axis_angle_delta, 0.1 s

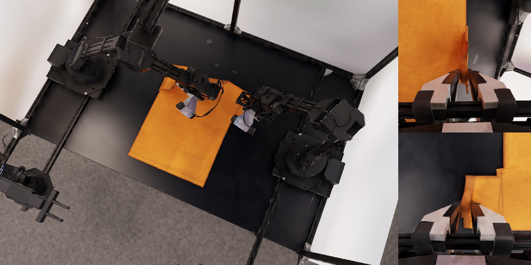R 100 -218 21, 0 0 -100, 20 98 0, 13. L 95 97 53, 16 76 -63, 1 64 77, 12. Camera -354 -192 1281, 23 10 -97, 40 -91 0

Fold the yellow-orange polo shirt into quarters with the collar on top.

right position: 0.0 0.0 0.0; rotation: -0.87 0.15 0.46 0.1; gripper: 0.0
left position: 0.0 -0.1 0.2; rotation: -0.93 0.32 -0.17 0.3; gripper: 0.0
